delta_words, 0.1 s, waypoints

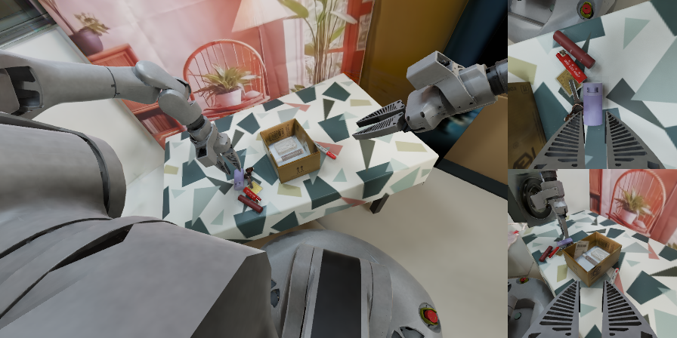R 203 431 422, -68 65 35, 46 0 89, 40. L -207 584 464, 16 99 1, -99 16 -5, 37. Base. Head 25 54. Camera 643, -17 78 60, 98 22 0

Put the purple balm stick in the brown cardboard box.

R right 0 tipleft 1 open 2 L left 2 down 6 away 2 tipaway 0 open 17 B500500500 E500498
